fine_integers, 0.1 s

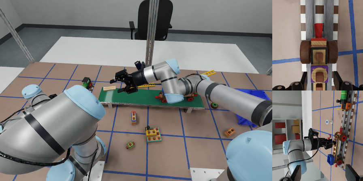R 383 190 374, -8 90 -43, 1 -43 -90, 73. L 303 570 93, -1 -1 -100, -13 -99 1, 48. Camera -110 57 897, 67 3 -74, 6 -100 1
38313,19039,37431,-20097,-616,687,7253,30342,57039,9343,31210,-2038,-105,4751

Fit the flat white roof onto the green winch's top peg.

38338,19018,37449,-20098,-609,688,7208,30424,57141,11426,31219,-2038,-97,7247
